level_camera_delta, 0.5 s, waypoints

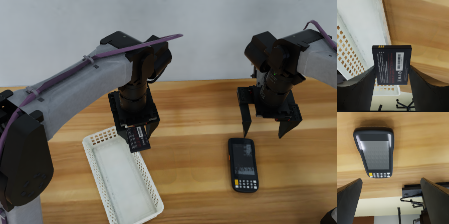R 260 605 338, 2 100 -4, 100 -2 -2, 87. L -57 595 317, -6 100 3, 96 5 29, 49. Camera 723, 3 84 54, 100 -3 0

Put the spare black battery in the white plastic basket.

R476542491492504501500 L450490477496485495457
